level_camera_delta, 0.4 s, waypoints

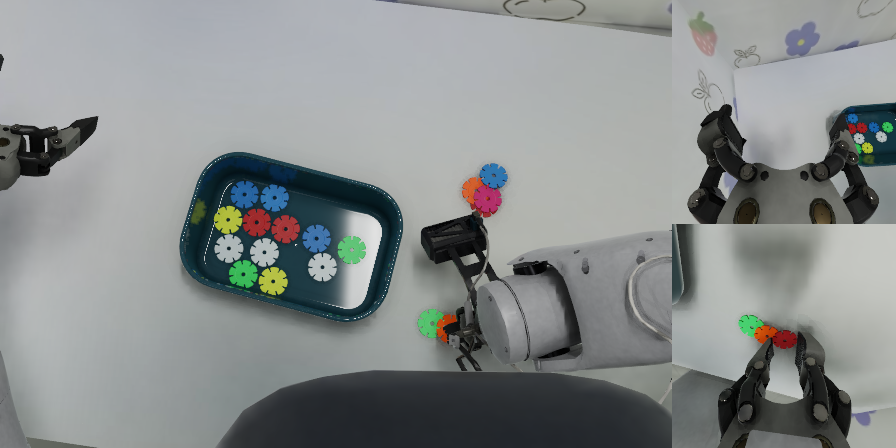R 164 1007 73, -10 99 2, 95 9 30, 30. L -304 802 286, 25 57 78, 95 2 -32, 121. Camera 1020, 0 98 19, 100 0 0

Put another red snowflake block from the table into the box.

R502490500500500500491
